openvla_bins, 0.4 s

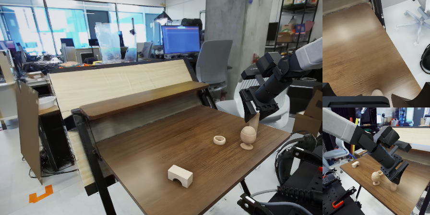R 352 44 683, -11 50 86, 97 -12 20, 58. Camera 363, -4 -93 -36

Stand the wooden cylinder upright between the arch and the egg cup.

128 128 128 128 128 128 204
